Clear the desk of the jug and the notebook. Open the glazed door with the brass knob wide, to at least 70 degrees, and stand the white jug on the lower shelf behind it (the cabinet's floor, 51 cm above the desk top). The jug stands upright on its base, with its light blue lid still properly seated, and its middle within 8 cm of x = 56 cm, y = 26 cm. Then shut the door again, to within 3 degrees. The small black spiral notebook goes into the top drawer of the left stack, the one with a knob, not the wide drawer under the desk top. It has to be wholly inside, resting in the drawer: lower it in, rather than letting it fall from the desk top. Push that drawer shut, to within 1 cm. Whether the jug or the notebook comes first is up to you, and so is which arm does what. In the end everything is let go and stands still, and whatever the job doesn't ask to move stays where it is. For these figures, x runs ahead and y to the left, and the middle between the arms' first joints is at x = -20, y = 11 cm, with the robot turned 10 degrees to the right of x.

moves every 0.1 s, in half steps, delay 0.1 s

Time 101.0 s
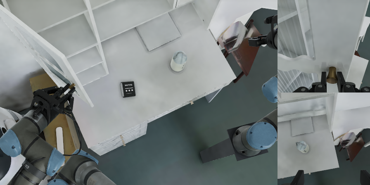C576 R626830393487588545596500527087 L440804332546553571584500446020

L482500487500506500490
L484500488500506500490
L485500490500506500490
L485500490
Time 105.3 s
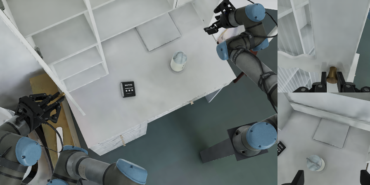C576 R587895438455585525564511576087 L431804325554553565577500436020

R483690508509462515500
R493684489511464516500
R502672475513466517500
R506660461514468516500
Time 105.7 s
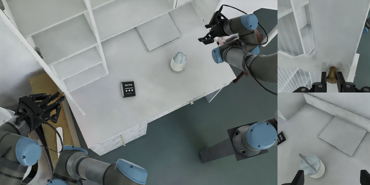C576 R584929439441579518543511590087 L431804325554553565577500436020

R509644452514472516500
R513628442514474516500
R515612439512476515500
R515594439513480513500
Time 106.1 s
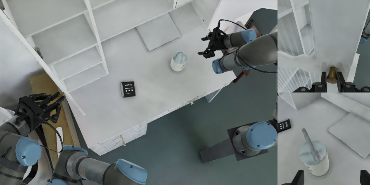C576 R586954430431571513525507597087 L431804325554553565577500436020

R514576445511484512500
R512558451508488510500
R509542463506490506500
R506524475505494503500
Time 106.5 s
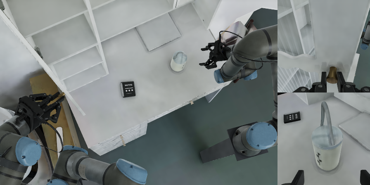C576 R588967421425565510515502599087 L431804325554553565577500436020

R505512489
R502502497
hold
hold
